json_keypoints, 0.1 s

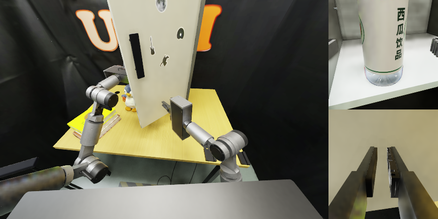R 543 -13 301, 87 46 -16, -14 -8 -99, 10. L 768 124 412, 91 -41 -1, -41 -91 0, 91. Base. Head -2 42. Camera 142 -3 634, 74 -2 -67, -4 -100 -1
{"right": {"points": [438.3, -67.7, 320.8, 545.3, -11.5, 316.1, 541.0, -13.8, 286.5]}, "left": {"points": [658.0, 173.4, 412.3, 744.8, 73.7, 411.7, 790.2, 174.9, 411.8]}, "base": [0.0, 0.0, 0.000], "head": [-0.033, 0.731]}

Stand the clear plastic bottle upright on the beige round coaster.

{"right": {"points": [438.5, -67.7, 321.0, 545.4, -11.6, 316.2, 541.2, -13.9, 286.9]}, "left": {"points": [661.1, 170.8, 411.9, 748.4, 71.2, 411.2, 793.5, 173.8, 411.3]}}
